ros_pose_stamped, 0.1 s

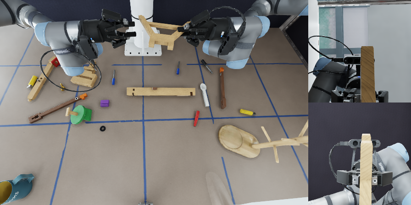R 360 -33 378, -4 100 5, 3 5 -100, 36. L 381 143 385, 6 -100 -2, -3 -2 100, 15. Camera 807 5 703, -41 7 -91, 6 100 5
right_pose: {position: {x: 0.3602, y: -0.0331, z: 0.3784}, orientation: {x: -0.690, y: -0.028, z: 0.002, w: 0.723}}
right_gripper: {position: 0.0359}
left_pose: {position: {x: 0.3806, y: 0.1430, z: 0.3852}, orientation: {x: 0.714, y: 0.012, z: 0.031, w: 0.699}}
left_gripper: {position: 0.0149}

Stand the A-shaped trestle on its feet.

right_pose: {position: {x: 0.3605, y: -0.0651, z: 0.3783}, orientation: {x: -0.690, y: -0.028, z: 0.002, w: 0.723}}
right_gripper: {position: 0.0361}
left_pose: {position: {x: 0.3804, y: 0.1431, z: 0.3851}, orientation: {x: 0.714, y: 0.012, z: 0.031, w: 0.699}}
left_gripper: {position: 0.0000}
